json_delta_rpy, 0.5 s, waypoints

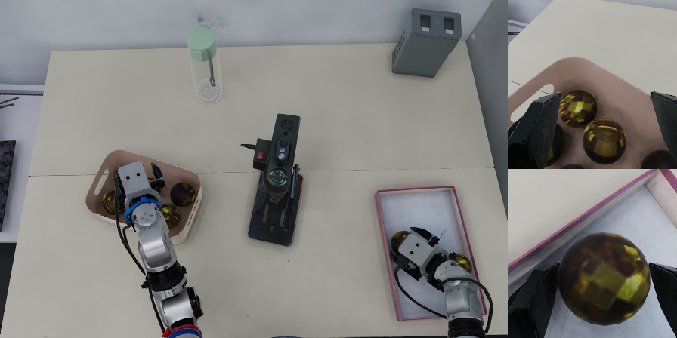R 322 -287 29, 62 36 -70, 74 -57 36, 68. L 432 313 147, 83 34 -45, 38 -93 -2, 67. Camera 55 58 1079, 39 0 -92, 3 -100 1

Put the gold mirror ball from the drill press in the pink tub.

{"right": {"position": {"x": 0.6, "y": 2.3, "z": -1.1}, "rotation": {"roll": 0.0, "pitch": 0.1, "yaw": 0.4}, "grip": 0.85}, "left": {"position": {"x": -0.3, "y": -4.5, "z": -1.7}, "rotation": {"roll": -0.8, "pitch": -0.2, "yaw": -0.6}}}
